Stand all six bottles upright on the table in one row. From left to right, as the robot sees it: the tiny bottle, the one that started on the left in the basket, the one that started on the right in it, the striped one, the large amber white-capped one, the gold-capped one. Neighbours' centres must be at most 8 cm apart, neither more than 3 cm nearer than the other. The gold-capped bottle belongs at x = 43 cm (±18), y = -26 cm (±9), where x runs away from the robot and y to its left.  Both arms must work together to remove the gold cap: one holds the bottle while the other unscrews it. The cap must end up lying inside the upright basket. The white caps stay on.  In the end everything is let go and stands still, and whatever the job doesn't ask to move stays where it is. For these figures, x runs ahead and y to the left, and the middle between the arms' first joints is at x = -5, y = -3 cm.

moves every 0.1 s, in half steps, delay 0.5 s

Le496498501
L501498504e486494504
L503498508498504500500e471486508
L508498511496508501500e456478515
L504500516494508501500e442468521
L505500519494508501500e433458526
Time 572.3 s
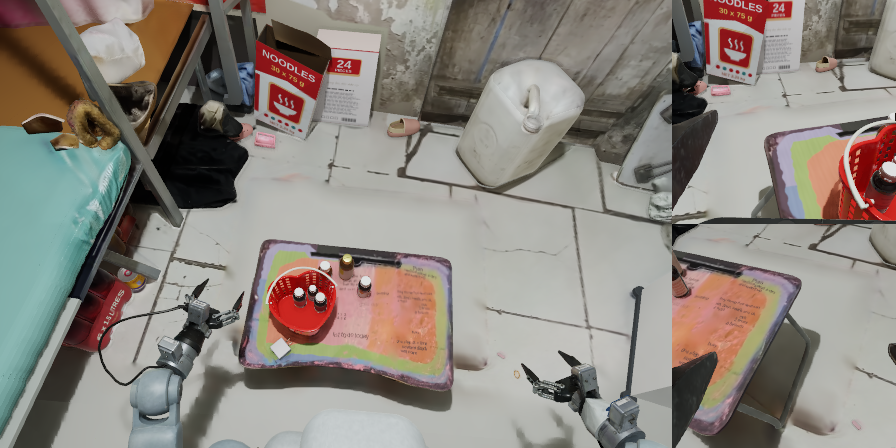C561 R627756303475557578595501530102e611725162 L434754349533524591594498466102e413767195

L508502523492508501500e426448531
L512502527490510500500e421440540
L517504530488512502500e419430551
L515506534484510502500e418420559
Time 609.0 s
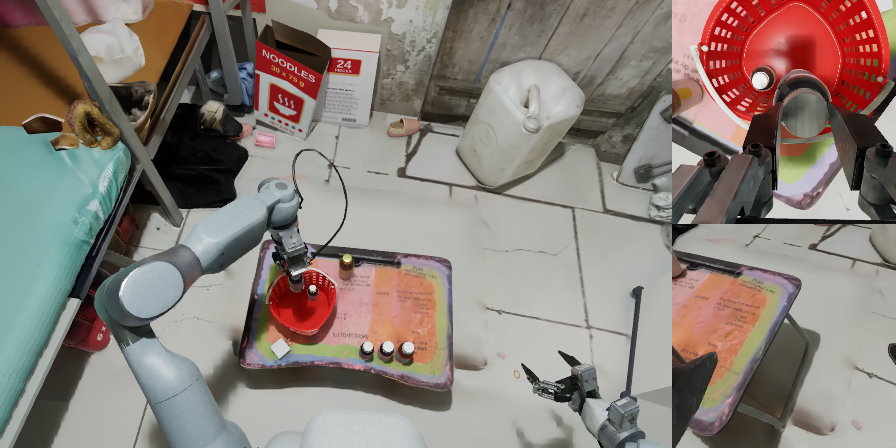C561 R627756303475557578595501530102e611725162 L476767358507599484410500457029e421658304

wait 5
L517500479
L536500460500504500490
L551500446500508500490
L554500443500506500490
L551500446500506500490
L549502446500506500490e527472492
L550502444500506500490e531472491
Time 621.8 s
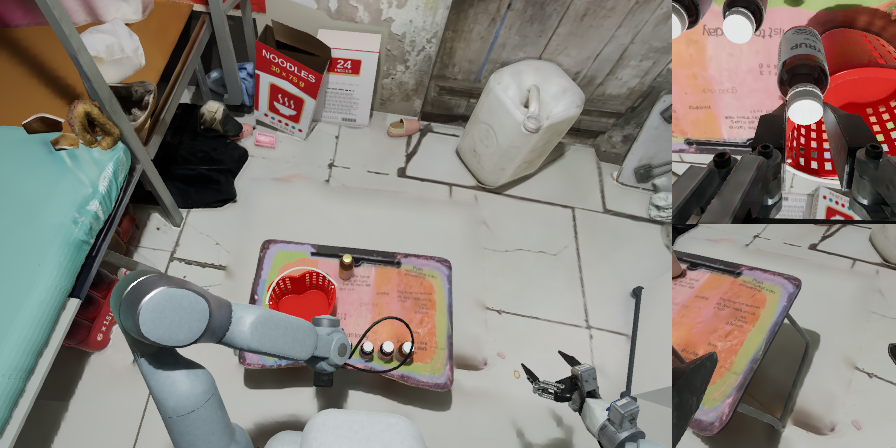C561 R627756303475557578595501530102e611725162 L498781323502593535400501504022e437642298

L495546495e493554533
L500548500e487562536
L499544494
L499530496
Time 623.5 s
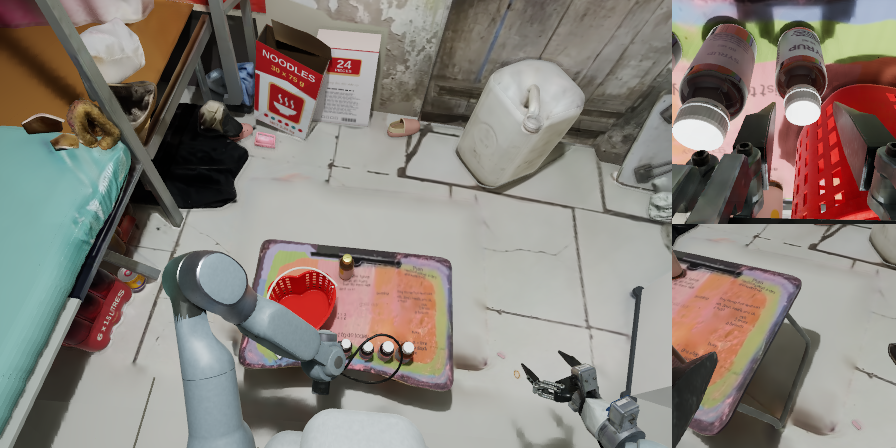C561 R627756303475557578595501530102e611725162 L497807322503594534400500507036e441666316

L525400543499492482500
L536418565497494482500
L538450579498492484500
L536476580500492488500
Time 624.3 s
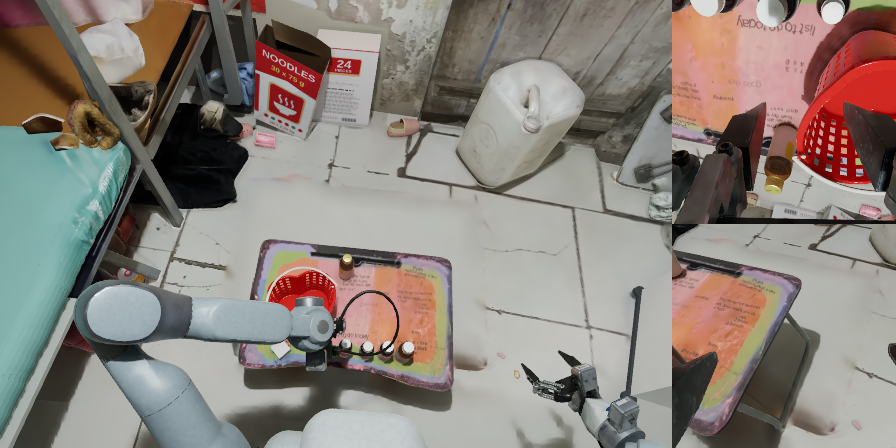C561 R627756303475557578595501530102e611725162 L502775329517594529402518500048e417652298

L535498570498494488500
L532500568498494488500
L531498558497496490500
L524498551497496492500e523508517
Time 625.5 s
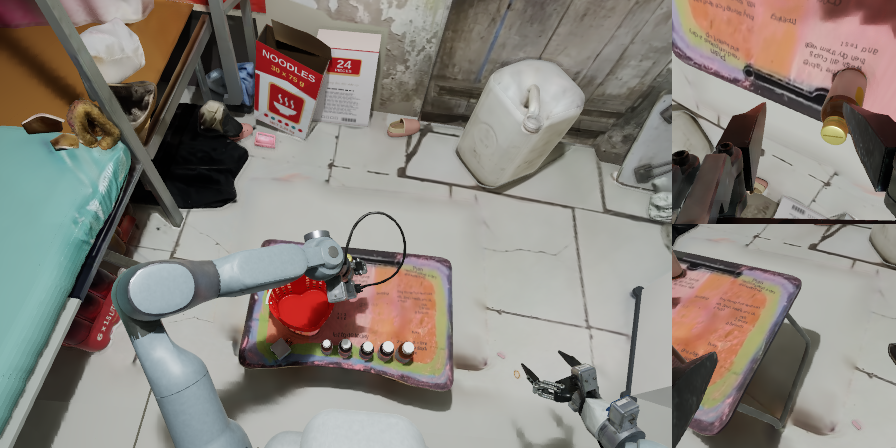C561 R627756303475557578595501530102e611725162 L520773363533591526408537489048e425660308

L510498513
L508498511499500496500
L505498505
hold
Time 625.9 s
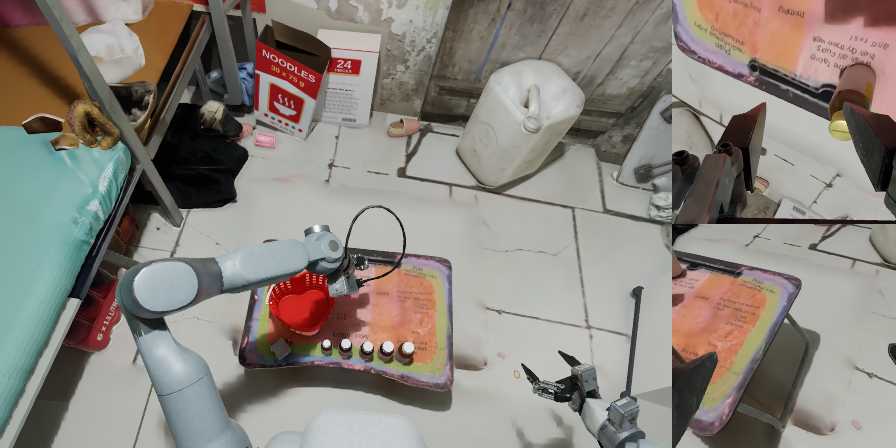C561 R627756303475557578595501530102e611725162 L521773366534590526408538488048e426662309

hold
hold
hold
hold
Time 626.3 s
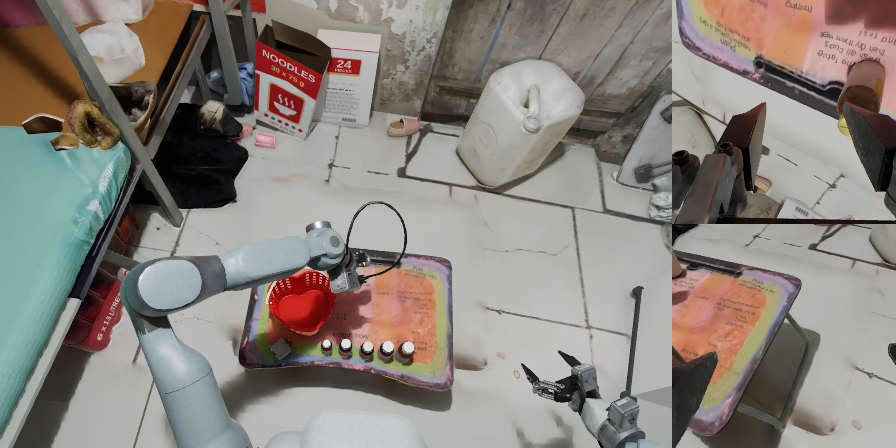C561 R627756303475557578595501530102e611725162 L522773368536590526409540488048e427662310

hold
R500502502e500502500
R499506506502500502500e501508504
R496512513503500506500e501518506
R495518519505500509500e502528512
R492522526508500511500e502536516
R489528532508500513500e503542520
R482534539508500515500e506548525
R475538548509500517500e507554531
R466540556509498517500e508558539
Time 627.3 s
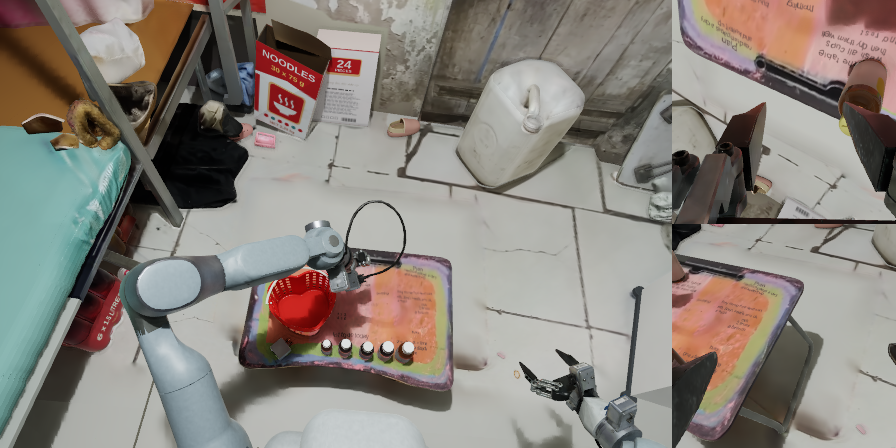C561 R627757305473555579595503530102e611728163 L522773368536590526409540488048e426663310

R457540563511494519500e509562545
R446540571511492519500e508562553
R437544576511492519500e509562559
R423540582511490519500e510562565
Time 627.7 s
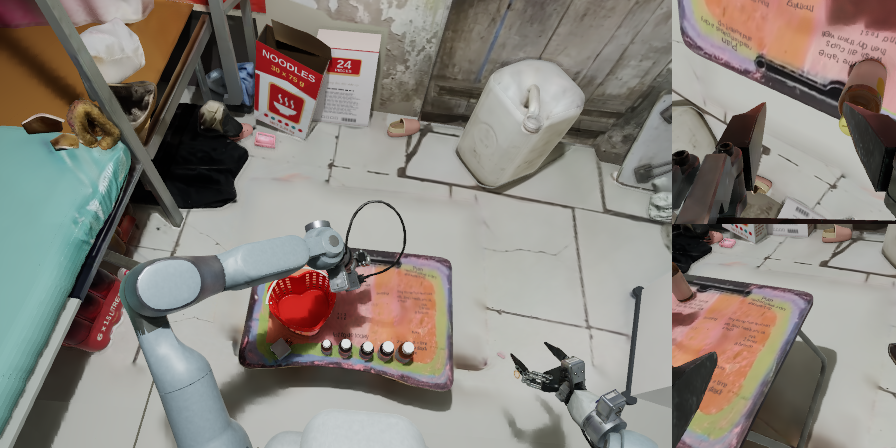C561 R624763312469548582595510530102e612736167 L522773368536590526409540488048e426663310

R413538584509488517500e511558571
R404534587508486515500e512554579
R394530587508484513500e512550583
R385526584508484511500e511544589
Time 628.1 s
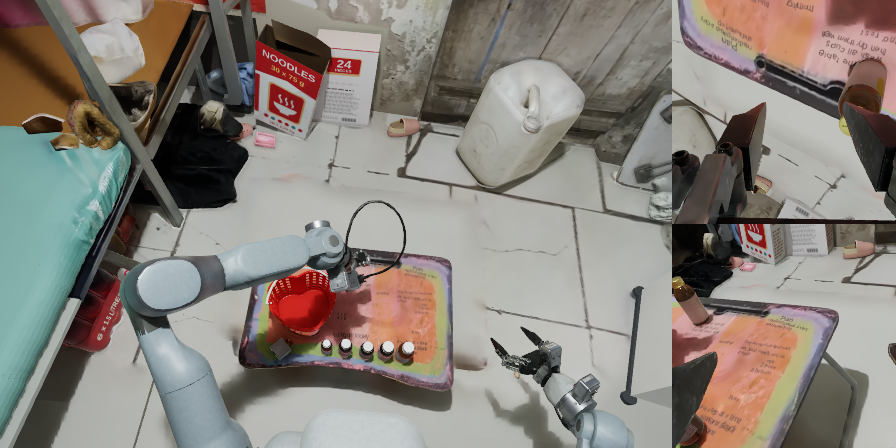C561 R614771324460537584592519535102e614748177 L522773368536590526409540488048e426663310

R381522581507482507500e512536591
R374520576507480505500e515530597
R375518571507480503500e515522599
R376518563504478499500e513514599
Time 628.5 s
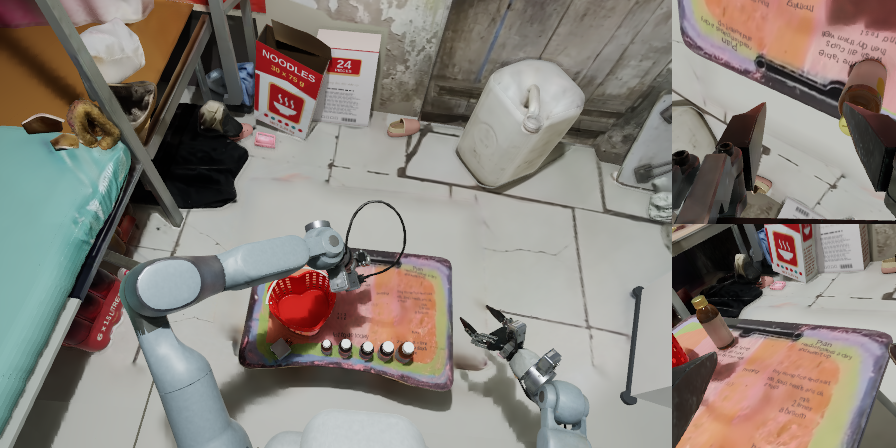C561 R596779341449527582586527544102e616759191 L522773368536590526409540488048e426663310

R379518555505478495500e513506599
R386516547507480493500e514498595
R395520540504482489500e514492591
R406522534504482487500e511486587
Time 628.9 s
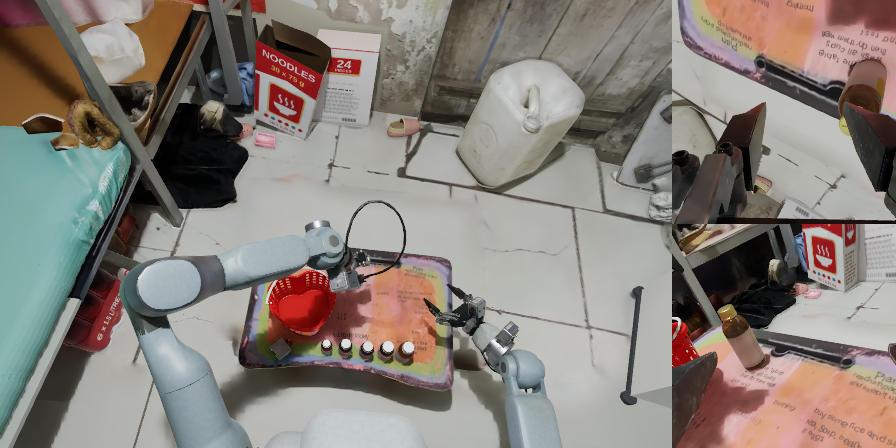C561 R572783357438520576578528556102e618766209 L522773368536590526409540488048e426663310

R415520529506482487500e510482583
R429524525506484485500e512478577
R440526521506486483500e511474571
R452526519504488483500e509472563
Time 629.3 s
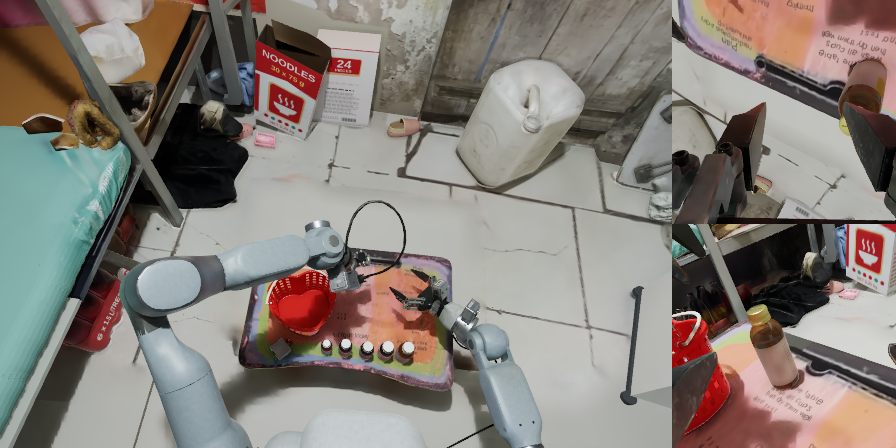C561 R548786368429519567570524567102e621768228 L522773368536590526409540488048e426663310

R464526518504490483500e509472557
R474524516506492485500e507472549
R482522513504492487500e506474542
R487520510502494488500e505478534
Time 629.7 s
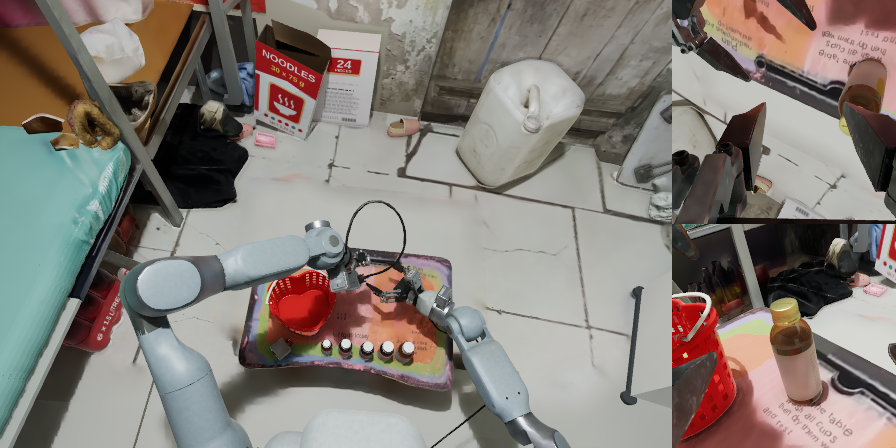C561 R532791373423524559563514576102e623764244 L522773368536590526409540488048e426663310

R493516509504496489500e506480525
R497512507503496493500e505484518
R501510504e502490512
R503502504e501496504
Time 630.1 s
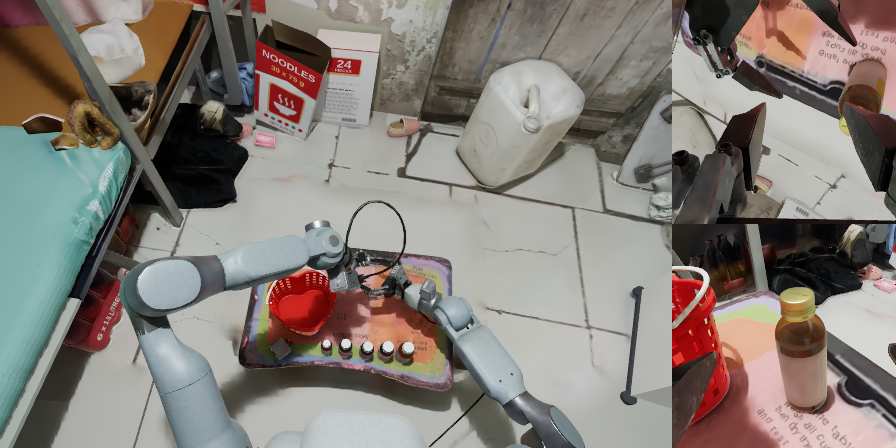C561 R525795376422530555559506581102e624759255 L523773368536590526409540488048e426663310

hold
hold
hold
hold
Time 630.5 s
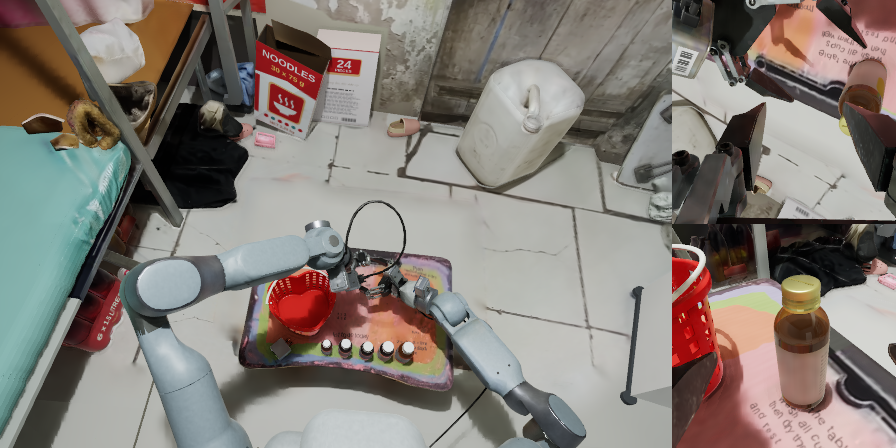C561 R523798377422533553556501583102e625756260 L523773368536590526409540488048e426663310

R493508505500500498473
R485516510500500498473
R485514508500500500480
R487516510500500500495
R486518514
R485514508
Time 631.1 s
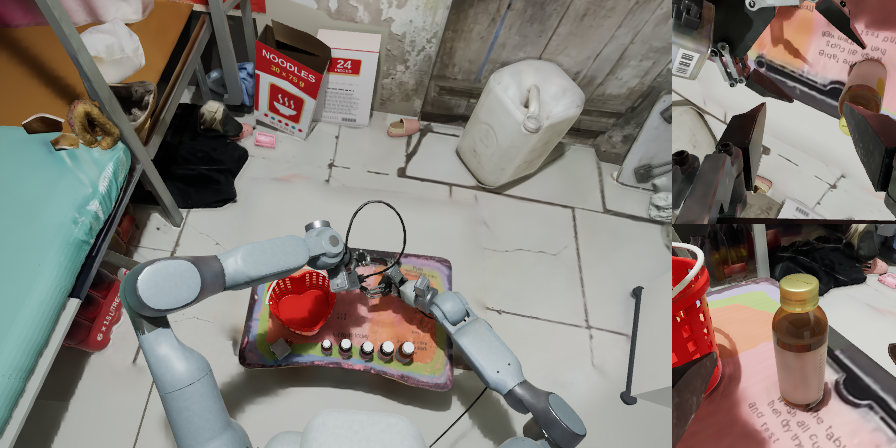C561 R523798378422534553556500583099e625756260 L523773368536590526409540488048e426663310

R485514508
R484516513
R485512508
R487514510
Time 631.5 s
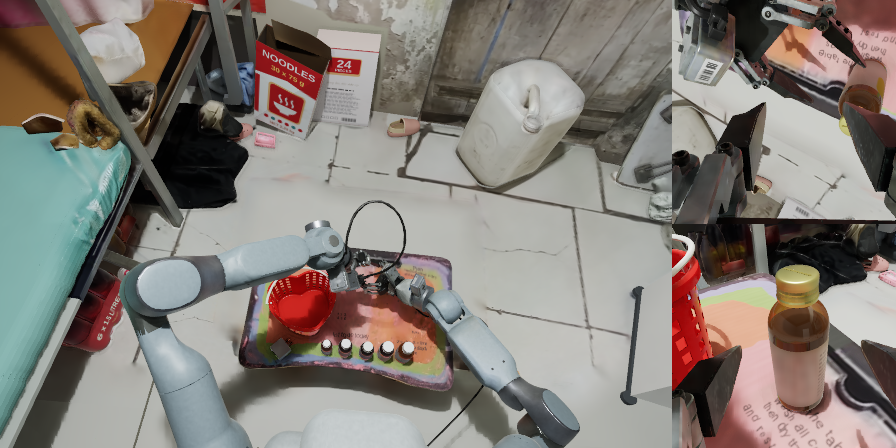C561 R520801380422534553556500583075e622757262 L523773368536590526409540488048e426663310

R484518515
R483514509
R487514508
R486516512
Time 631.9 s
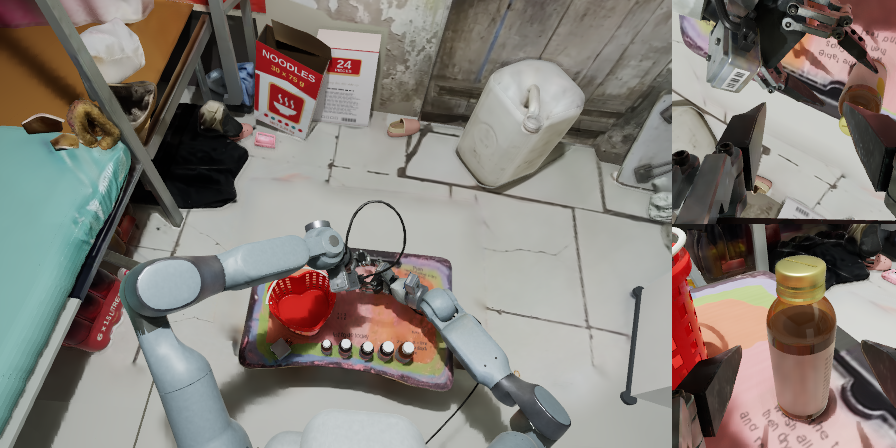C561 R517804381422534553556500583075e619759265 L523773368536590526409540488048e426663310

R485512510
R485512510
R486516512
R487512506502502500460
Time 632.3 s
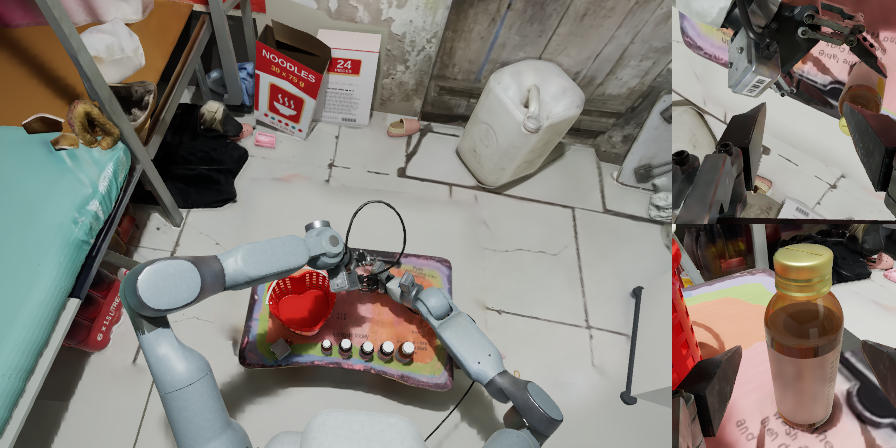C561 R515807383422534553556500583075e617761267 L523773368536590526409540488048e426663310

R496504503502502500460
R498500498500500500469
R498500498500500500485
R498500498500500500485
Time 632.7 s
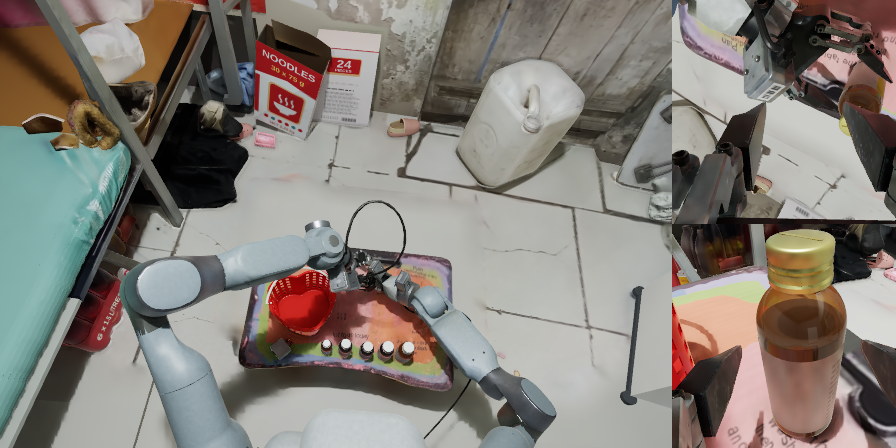C561 R512810385422534553556500583075e614762269 L523773368536590526409540488048e426663310

R498500498500500500485
R498488498
R500476498
R500476502
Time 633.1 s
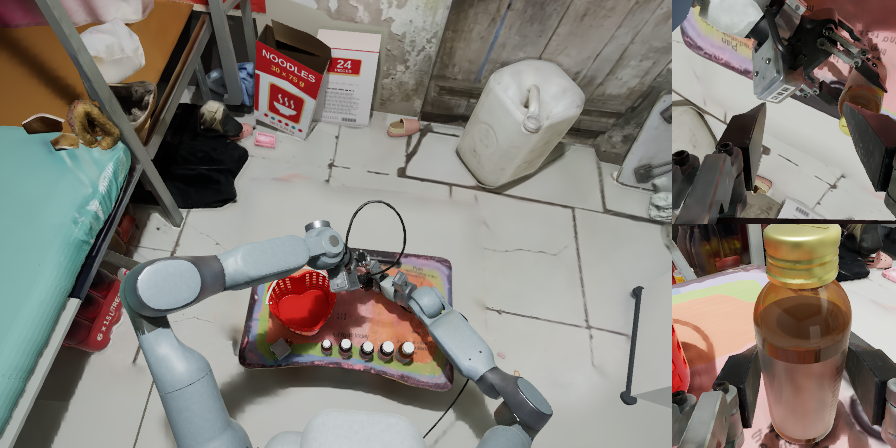C561 R511811386423534554557500582048e613763269 L523773368536590526409540488048e426663310

R505470503506498497490
R510470499507498493490
R508474499505498493490
R510480497507498493490
R517482493510498488490
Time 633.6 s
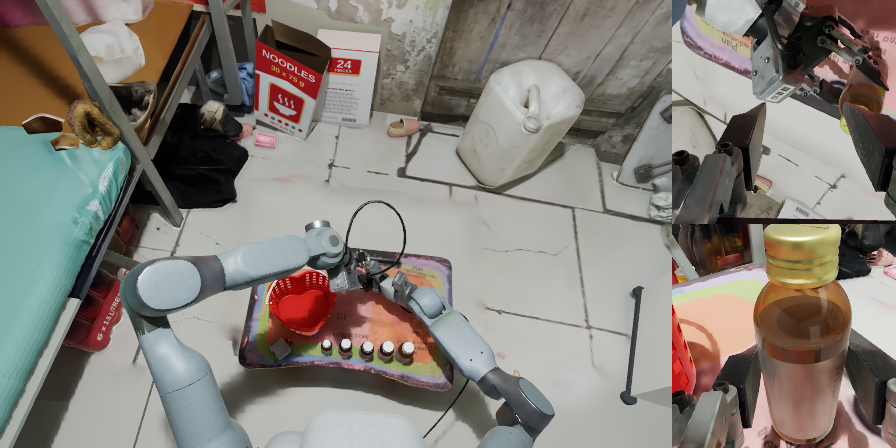C561 R511810385423535553557500582048e614762269 L523773368536590526409540488048e426663310

R518484495509498491490
R513484494507498493490
R517486491508498489490
R515490494507498491490
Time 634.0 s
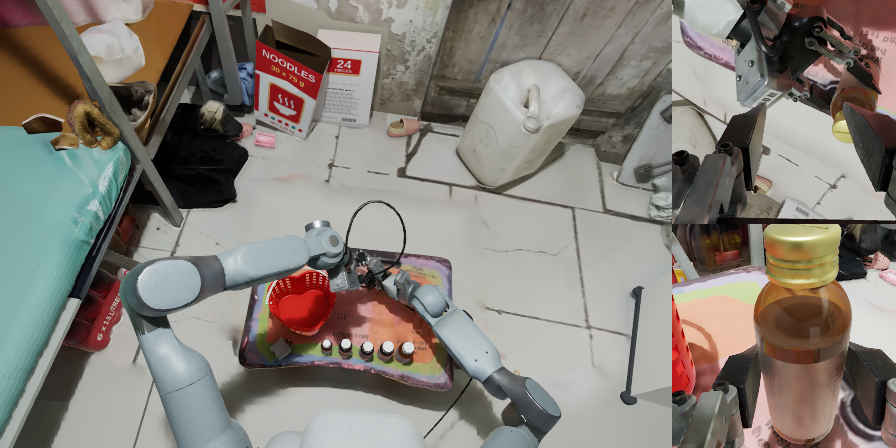C561 R513806385424537553556495583048e617760268 L523773368536590526409540488048e426663310

R513486494507498493490
R515488492509498491490
R517488493509498491490
R513488494507498493490
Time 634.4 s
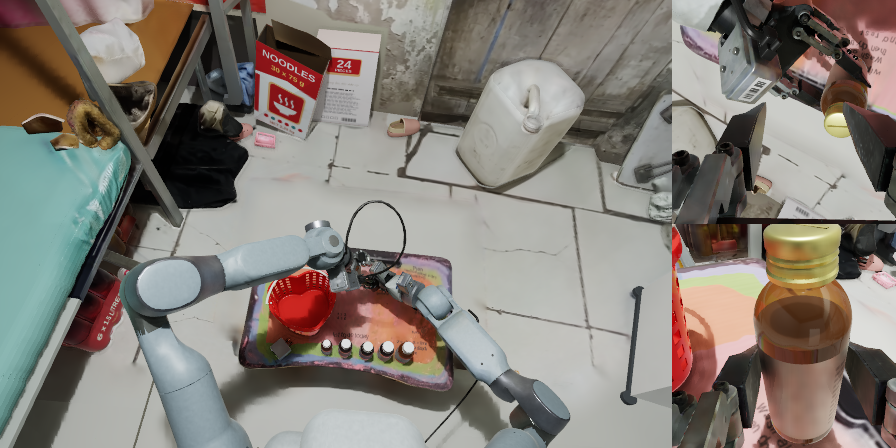C561 R517805383426540554554486583048e620757267 L523773368536590526409540488048e426663310

R514488496507498493490
R514490496507498493490
R512490496507498493490
R510490497505498493490
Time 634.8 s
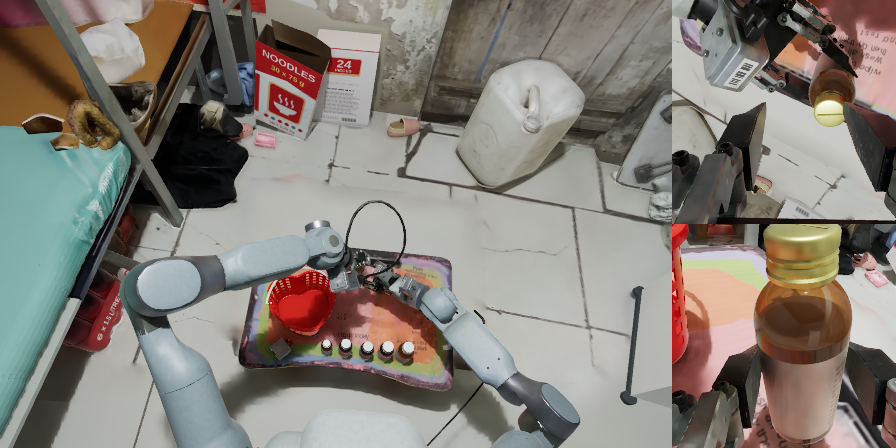C561 R521804381429543556552478583048e623754265 L523773368536590526409540488048e426663310

R508488499505498495490
R508490499505500495490
R508490497506500497490
R506492497504498497490
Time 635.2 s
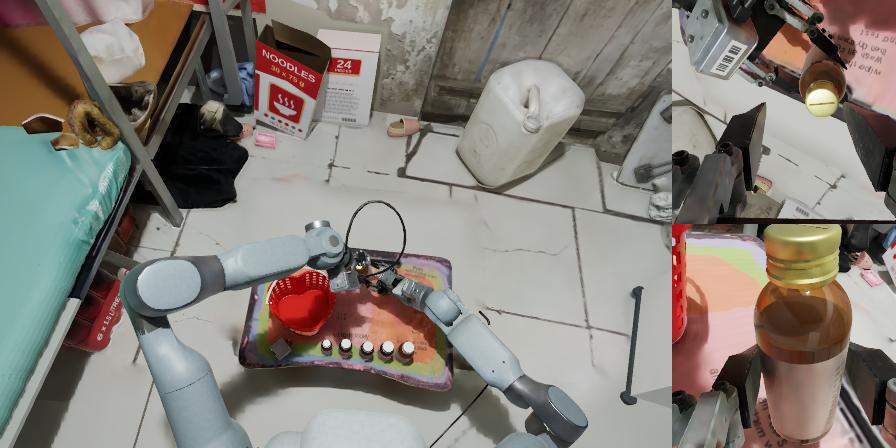C561 R524803380430545556549472583048e626752263 L523773368536590526409540488048e426663310

R506494499503498495490
R504492499
R504490499504500497490
R506492499506500497490
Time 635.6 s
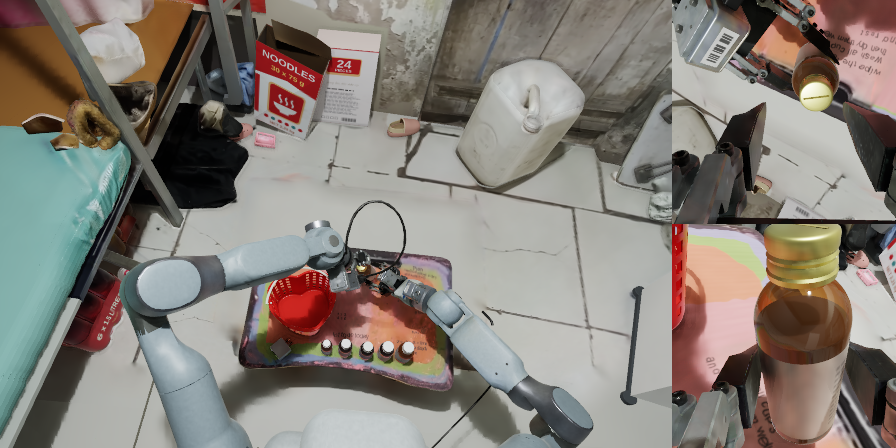C561 R526802379432546557547468582048e628751262 L523773368536590526409540488048e426663310

R508492499505500495490
R508494497
R506492497504498497490
R506492499505498495490
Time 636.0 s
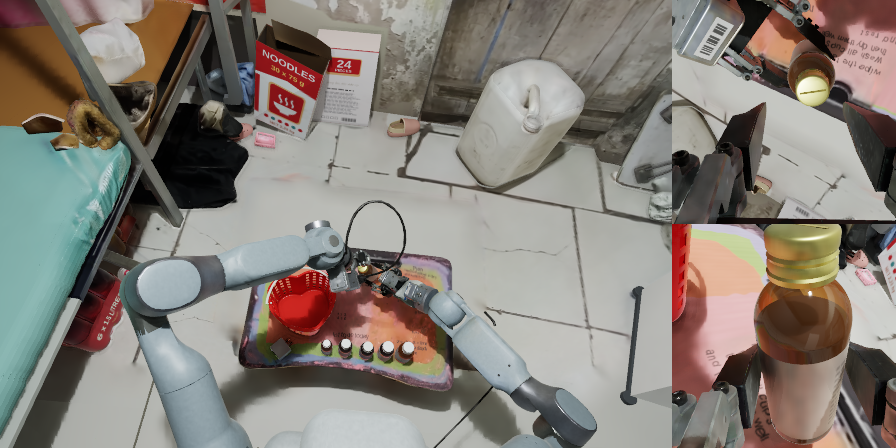C561 R528802378433547557546465582048e629749262 L523773368536590526409540488048e426663310

R506492499
R502492502
R500494502
R498492502
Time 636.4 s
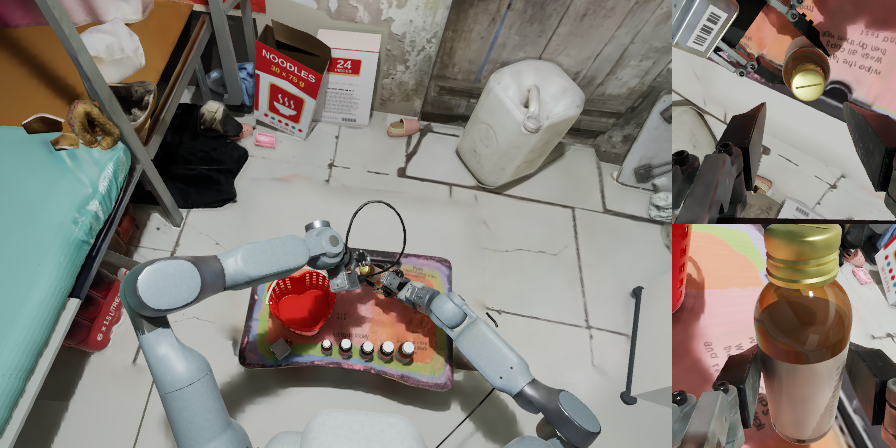C561 R530802378434548558544462581048e630748261 L523773368536590526409540488048e426663310

R498492502
R499494504
R499494504
R499494504
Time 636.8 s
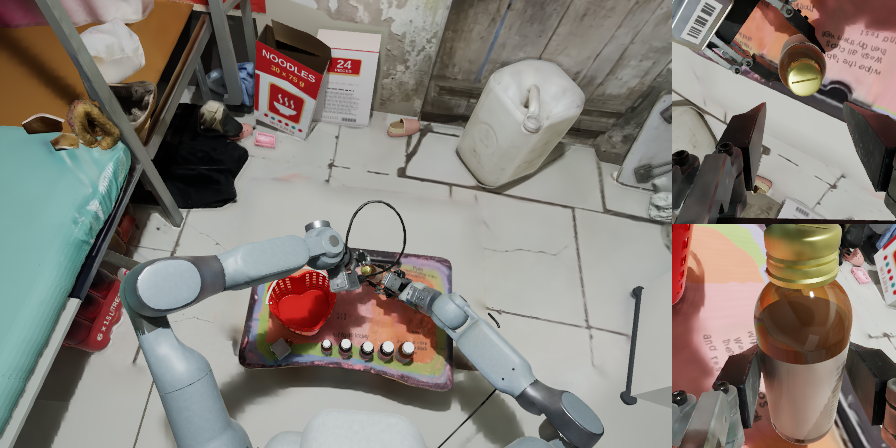C561 R531802377435548558543460581048e631748260 L523773368536590526409540488048e426663310

R500496502
hold
hold
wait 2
L509524507
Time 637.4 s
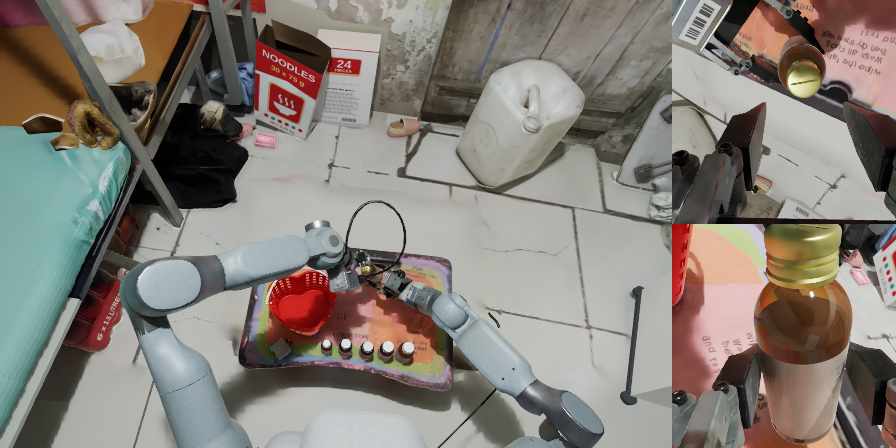C561 R531801377435548559543460581048e631747260 L523773368536590526409540488048e427663310

L516548512
L511540504
L507534505
L512534512
L511538508
L509530507
L509524507
L507518503
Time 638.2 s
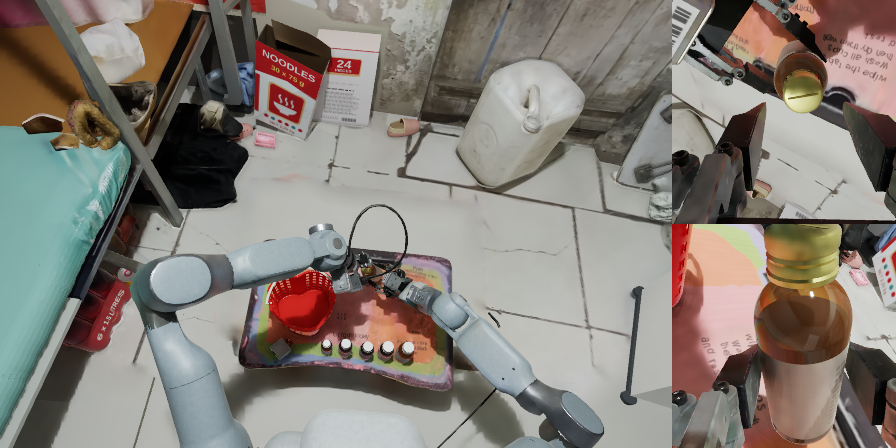C561 R531801377434548559543460581048e631747260 L525779370536590526409540488048e429666313

L502510502500498502462
L500504500500498502462
L500504498500500502473
L502502498500502500481
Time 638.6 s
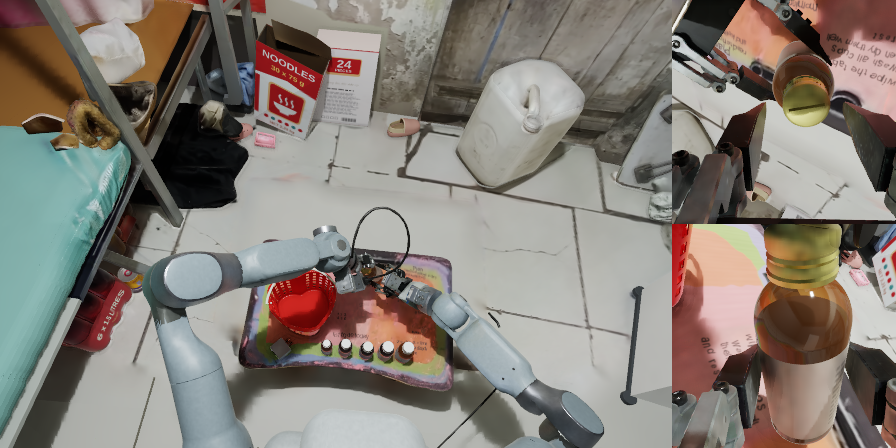C561 R531801377434548559543460581048e631747260 L527785372536590526409540488048e432669315

L502502498500500500481
L500502498500500500481
L500502498491478493490
L500502498482458489490
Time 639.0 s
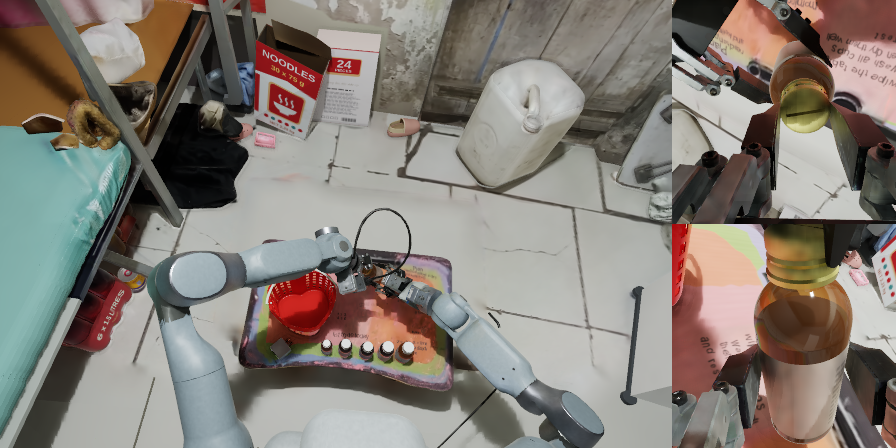C561 R531801378435548559543460581048e631747260 L527787372536590526409540487030e434670316

L500500498471432480490
L500500500464410473490
L500498500464408473490
L502498498466412475490e478532503
L502496500473430480490e486518500
L500496500480446485490
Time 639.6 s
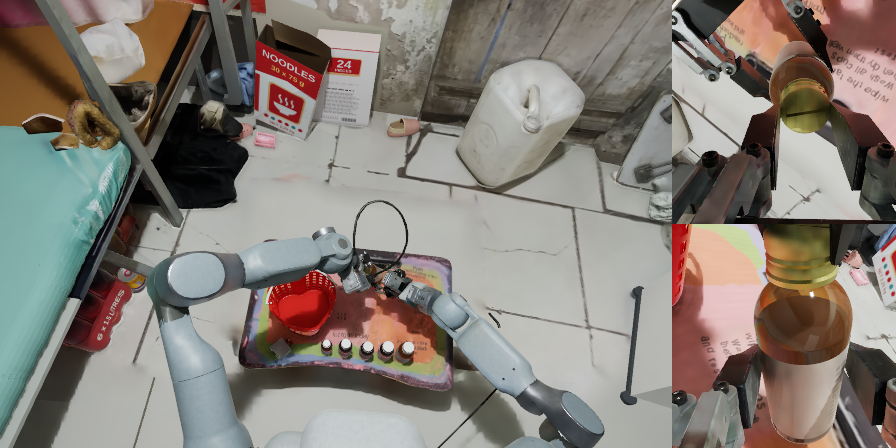C561 R531801377435548559543460581048e631747260 L527787372535590526418543463030e432672317

L500496500484456486490
L502496500486462488490e496498499
L500496500486466488490e504484497
L498494500486466490490
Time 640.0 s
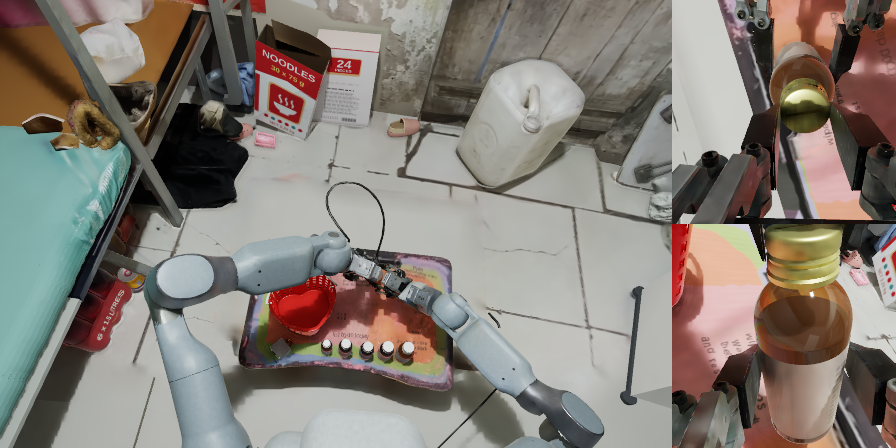C561 R531801377434548559543460581048e631747260 L527787372535590526468537413030e427679317

L498494500486466490490
L500494500486466490490e500494498
L500496500484458488490e504486497
L500496500482454489490
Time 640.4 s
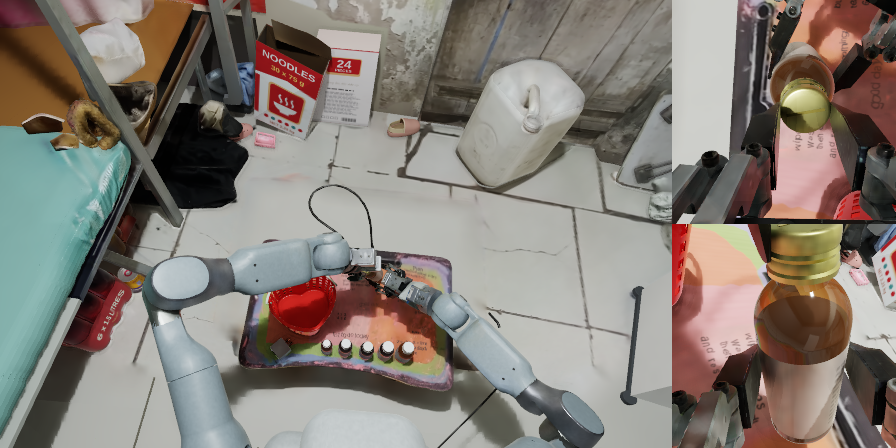C561 R531801378435548559543460581048e631747260 L527786372535590526502527404030e425682318

L500496500477438483490
L500496500470424478490e496500499
L500496500475436480490e508476497
L498496502482452487490
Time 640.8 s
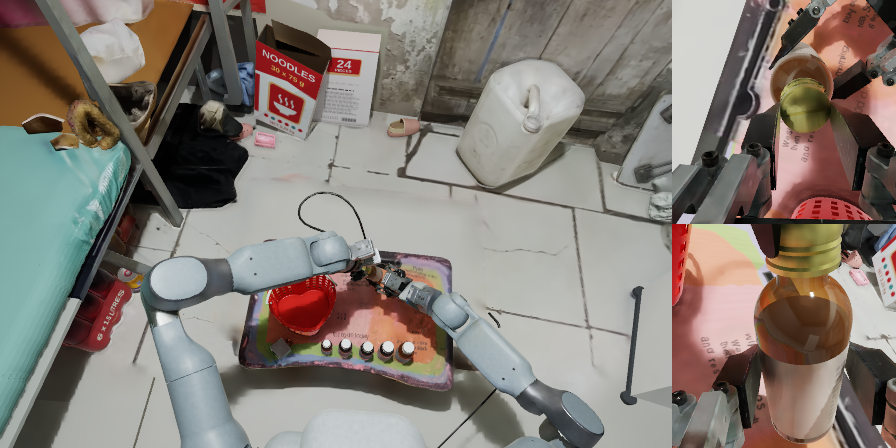C561 R531801378435548559543460581048e631747260 L527786371536590525529515406030e424682317

L496490501493476493490
L496486501500494498490
L496488501e507472493
L498492502e510474497
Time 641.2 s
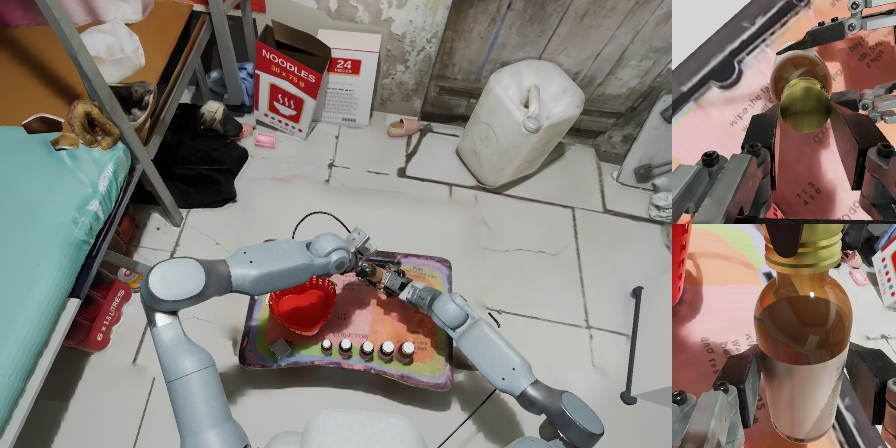C561 R531801378435548559543460581048e631747260 L527785371536590525570492429030e424683317

L498496502
L500496502
L500496502
L500496502
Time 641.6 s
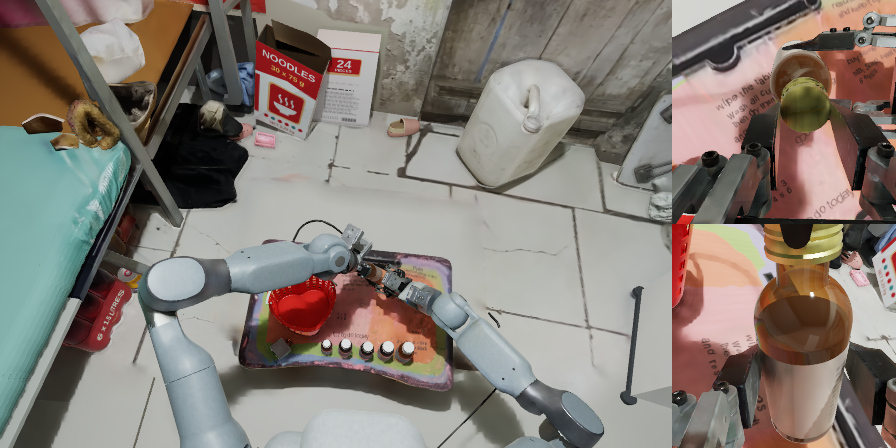C561 R530801377434547559543460581048e631747260 L526784370536590525580485441030e424680317

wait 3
L487480496500500502490
L474462488500502502490
L452470477499508506490
L439488469495512509490e481446468
L434498467496510511490e491440467
L427500473498510514490
